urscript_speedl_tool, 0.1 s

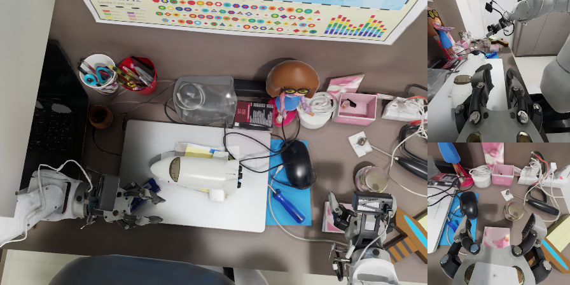R 320 912 105, 10 46 88, 99 -5 -9, 119. L -116 895 69, 99 0 -12, -12 0 -99, 29. Camera 1029, 0 97 24, 100 0 0

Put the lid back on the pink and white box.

speedl(in_tool([-0.107, -0.011, -0.081, -0.03, 0.23, -0.03]), a=5) # right
rq_move(0) # right
speedl(in_tool([0.000, 0.000, 0.000, 0.00, 0.00, 0.00]), a=5) # left
rq_move(190) # left
